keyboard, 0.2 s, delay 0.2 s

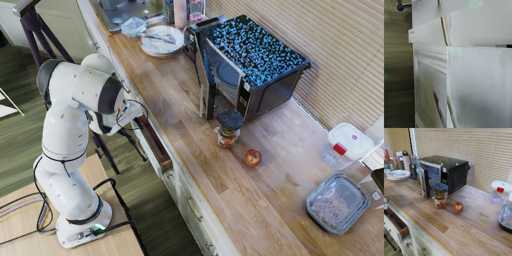R -296 1098 749, 42 91 4, 80 -38 46, 71. Camera 983, 0 82 57, 100 0 0

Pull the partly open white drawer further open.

> a18 r3 s10 k2 j3 x1
